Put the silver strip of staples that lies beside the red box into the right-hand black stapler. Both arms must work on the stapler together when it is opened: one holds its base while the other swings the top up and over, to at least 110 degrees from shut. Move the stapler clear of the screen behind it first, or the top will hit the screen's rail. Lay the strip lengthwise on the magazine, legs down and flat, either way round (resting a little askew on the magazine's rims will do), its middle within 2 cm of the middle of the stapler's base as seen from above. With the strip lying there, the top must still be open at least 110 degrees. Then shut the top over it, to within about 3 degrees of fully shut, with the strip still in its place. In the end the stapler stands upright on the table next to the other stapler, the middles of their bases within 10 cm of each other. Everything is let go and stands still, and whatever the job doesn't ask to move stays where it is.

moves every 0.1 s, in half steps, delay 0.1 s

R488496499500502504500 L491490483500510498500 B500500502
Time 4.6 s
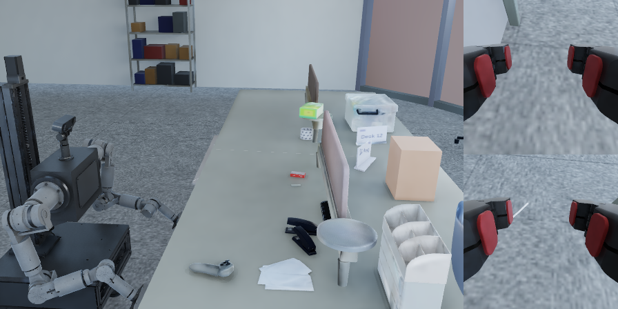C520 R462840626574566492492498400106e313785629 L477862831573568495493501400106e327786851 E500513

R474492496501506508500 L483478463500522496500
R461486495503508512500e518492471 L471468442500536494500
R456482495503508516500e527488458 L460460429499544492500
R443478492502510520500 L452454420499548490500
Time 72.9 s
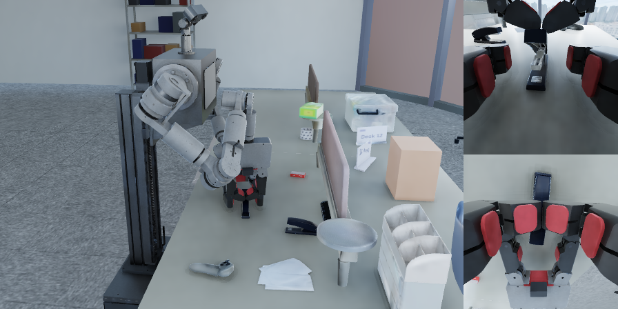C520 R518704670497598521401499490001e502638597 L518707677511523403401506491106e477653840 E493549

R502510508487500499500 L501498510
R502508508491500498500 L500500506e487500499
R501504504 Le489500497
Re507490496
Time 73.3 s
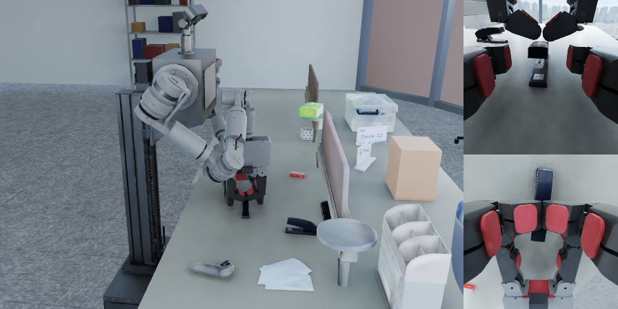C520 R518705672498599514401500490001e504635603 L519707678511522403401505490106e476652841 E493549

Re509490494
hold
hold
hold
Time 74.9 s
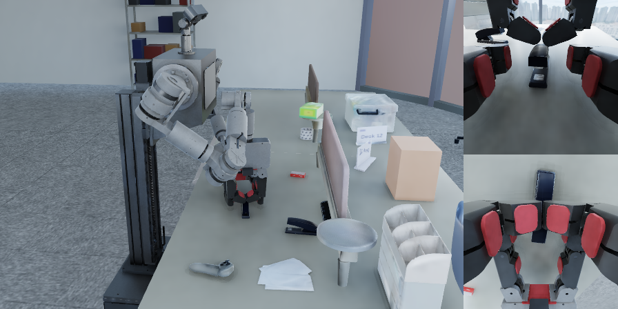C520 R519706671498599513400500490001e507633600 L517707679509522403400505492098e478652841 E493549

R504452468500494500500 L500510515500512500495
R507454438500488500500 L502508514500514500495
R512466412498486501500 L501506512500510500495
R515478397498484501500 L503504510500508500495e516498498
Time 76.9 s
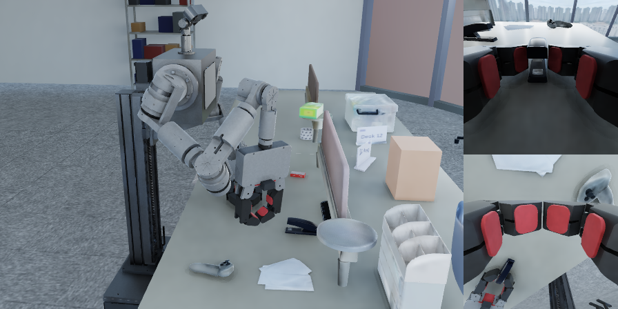C520 R526684583493599510414499450001e490617544 L518710679499522403400504502020e486653838 E493549

R500500500 L500500500 B500500500
L500500500500500500507
hold
hold
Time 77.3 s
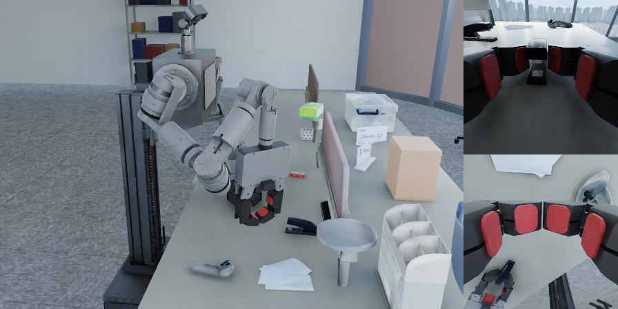C520 R526684583493599510414499450001e489617544 L518710679499523403400504502011e486653838 E493549

L500500500500500500512
hold
L500500500500500500495
L500498500500500500495
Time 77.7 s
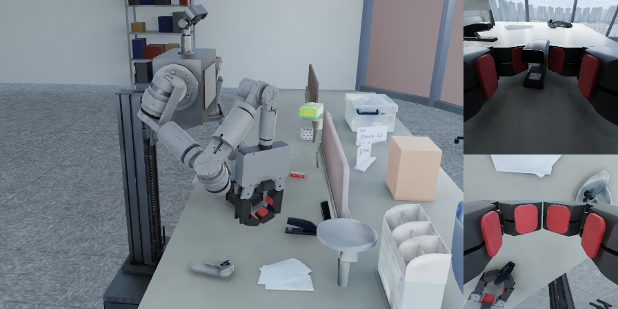C520 R526684583493599510414499450001e489617544 L518710678499522403400504502015e486653838 E493549

L500498500500500500495
hold
hold
hold
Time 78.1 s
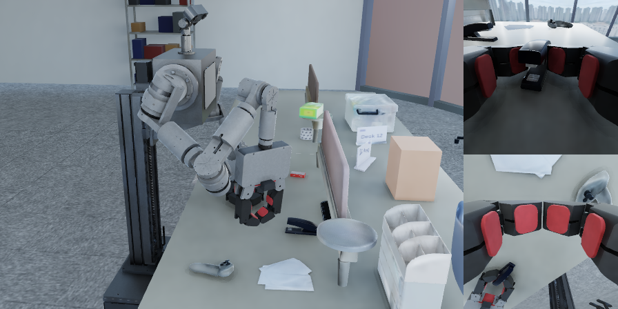C520 R526684583493599510414499450001e489617544 L518710679499522403400504502006e486653838 E493549

L500500500500500500507
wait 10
L518498491500498500500
L537498482500494500500
L551498474500492500500
L557498471500490500500
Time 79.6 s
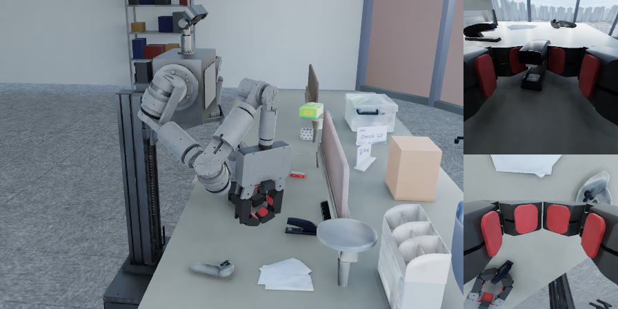C520 R526684583493599510414499450001e489617544 L525710674503523403400505498005e487654834 E493549

L558498470500490500500
L558498470500490500500
L561498472500490500500
L559498472500490500500
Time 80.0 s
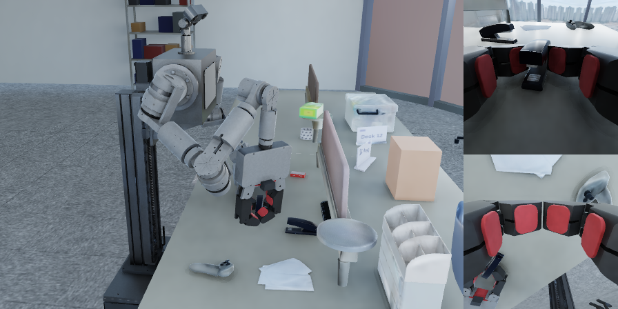C520 R526684583493599510414499450001e489617544 L538710668510523403401505491004e490657828 E493549

L558498470500490500500
L558498470500492500500
L558498470500492500500
L560496470500490500500e505510455
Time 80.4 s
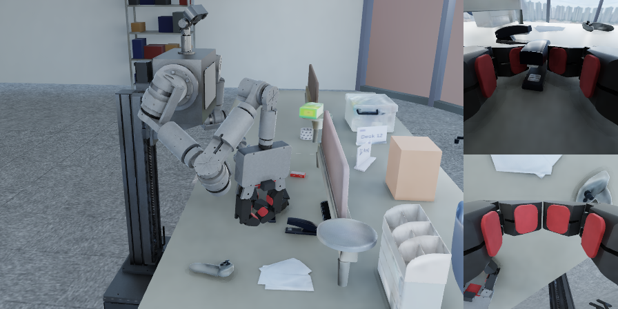C520 R526684583493599510414499450001e489617544 L549710663515523404401505485003e493658821 E493549

L560496470500490500500e505510455
L558498470500490498500
L555498471498492499500
L553498474498492500500
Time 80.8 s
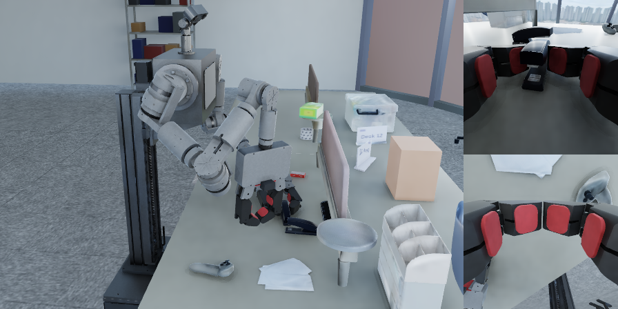C520 R526684583493599510414499450001e489617544 L561710657522522405403505478003e494660812 E493549

L544496478500492500500
L533496483
L516498492
L506498499
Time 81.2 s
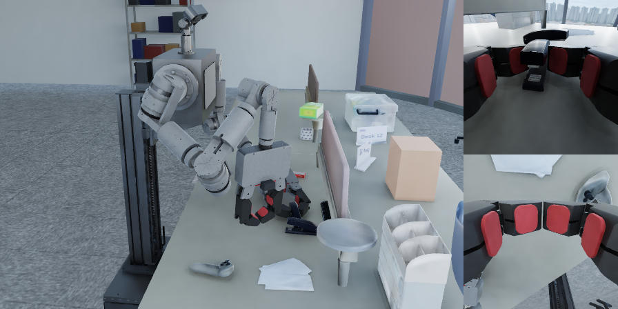C520 R526684583493599510414499450001e490617544 L569710653526523406403505475003e497660806 E493549

hold
hold
L506498492
L513500486
L513498486
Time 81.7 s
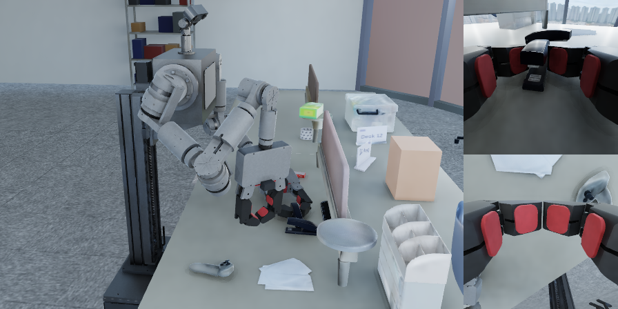C520 R526684583493599510414499450001e489617544 L570710652526522406403505475003e498660804 E493549

L512498489
L507498494
hold
hold
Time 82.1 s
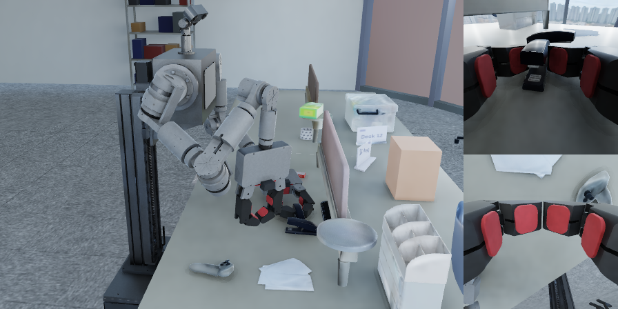C520 R526684583493599510414499450001e489617544 L571710651526522406403505475003e499659803 E493549

hold
L500500502500498500540
L499500504500498500540
L497498513500500500540
L493498520500500500540
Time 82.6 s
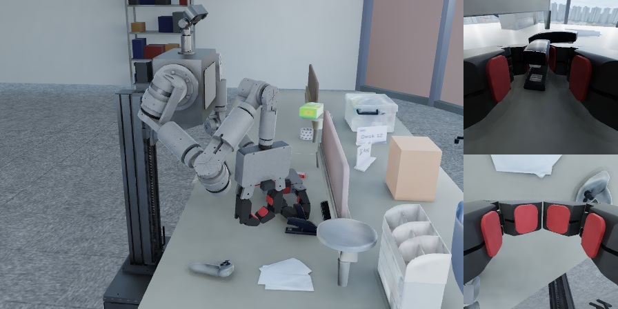C520 R526684583493599510414499450001e489617544 L571710652526522406404505474066e499659805 E493549

L492492533500500500539
L488486542501500502521
L484478552501500502505
L482472558
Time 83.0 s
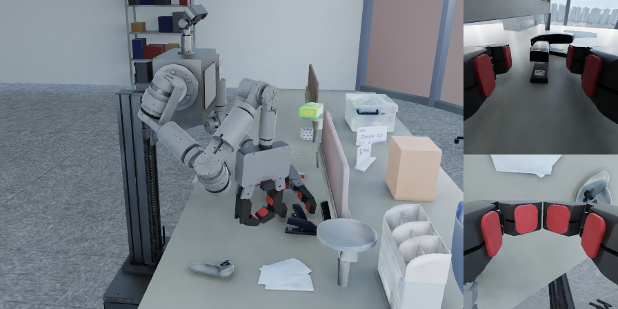C520 R526684583493599510414499450001e489617544 L570706660526522406404504474106e497659814 E493549

L483468556
L486468551
L488470542
L489472536
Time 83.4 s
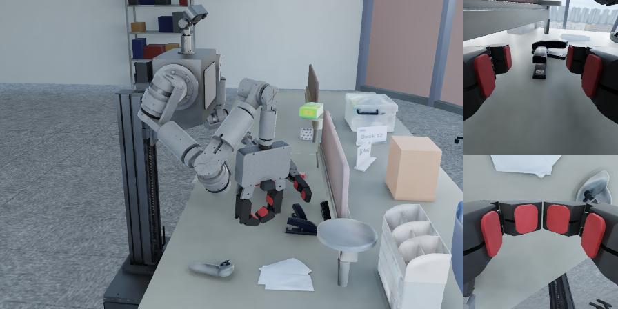C520 R526684583493599510414499450001e489617544 L567699671526522406404504474106e495656826 E493549

L492480525
L494486516
L498490507
hold
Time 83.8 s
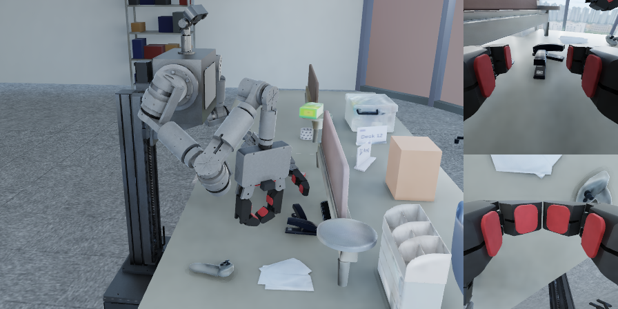C520 R526684583493599510414499450001e489617544 L566696675526522406404504474106e495654832 E493549

hold
hold
hold
hold
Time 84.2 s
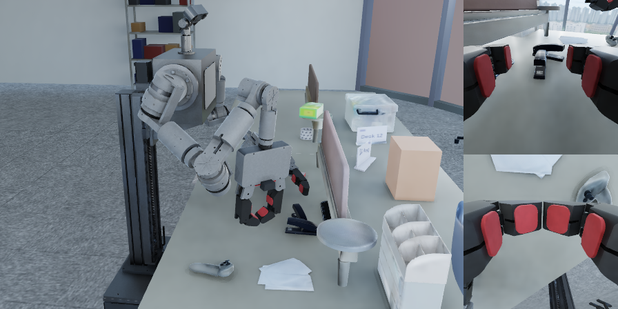C520 R526684583493599510414499450001e489617544 L566696675526522406404504474106e495654832 E493549

hold
hold
hold
hold
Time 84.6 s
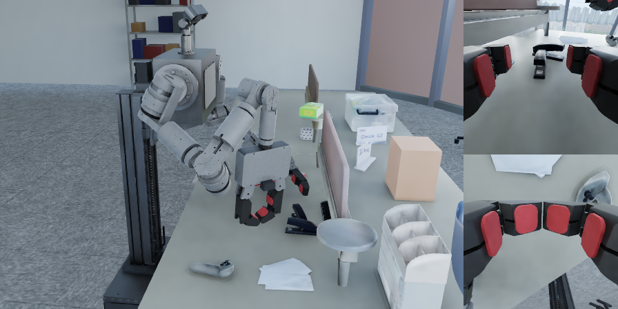C520 R526684583493599510414499450001e489617544 L566696675526522406404504474106e495654832 E493549

hold
hold
hold
hold
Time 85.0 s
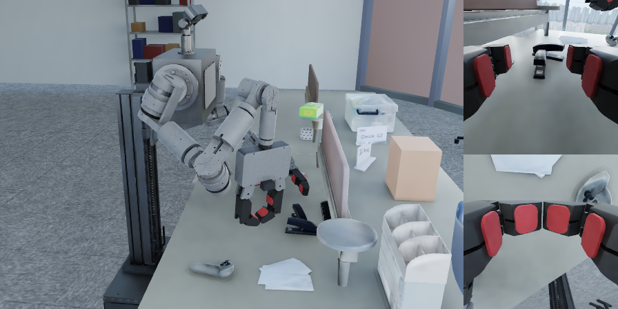C520 R526684583493599510414499450001e489617544 L566696675526522406404504474106e495654832 E493549

done
